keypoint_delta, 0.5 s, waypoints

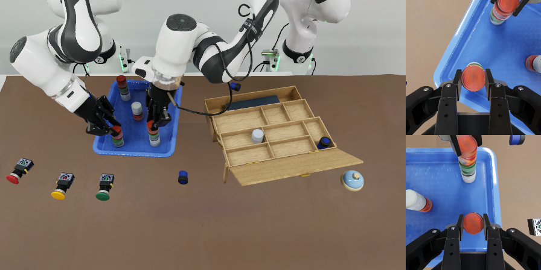R -263 790 585, 51 86 -4, -7 0 -100, 33. L -143 763 588, -30 94 -14, -44 0 90, 33. Camera 873, 1 81 58, 100 -1 0

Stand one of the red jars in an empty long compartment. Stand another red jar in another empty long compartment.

R600419471497502481495502507 L608428474502499489490499511
